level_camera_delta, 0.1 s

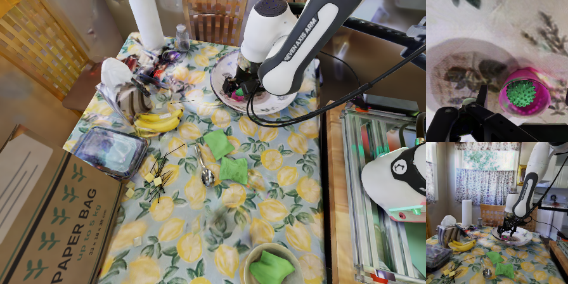R 107 586 508, -6 99 15, -94 0 -34, 88. Camera 638, 0 89 45, 100 -1 0

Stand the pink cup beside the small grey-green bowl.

R498508509501498500461
